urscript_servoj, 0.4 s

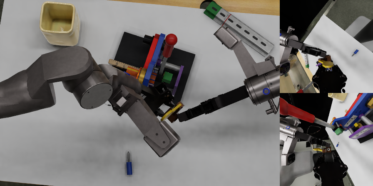R joints 50 49 -80 -76 74 58 64, 297 -89 178, -41 84 -35, 22 -28 -93, 31. L joints -55 37 80 -110 7 17 -57, 311 -44 172, -2 -53 -85, -70 61 -37, 22. Camera 149 -7 1087, 20 2 -98, 10 -99 0
servoj([0.8740, 0.8596, -1.3942, -1.3268, 1.2887, 1.0103, 1.1109]) # right
rq_move(142) # right
servoj([-0.9527, 0.6440, 1.3951, -1.9173, 0.1242, 0.3042, -0.9910]) # left
rq_move(176) # left

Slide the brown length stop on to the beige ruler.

servoj([0.9610, 0.9402, -1.4668, -1.3757, 1.3578, 0.9800, 1.0474]) # right
rq_move(140) # right
rq_move(255) # left
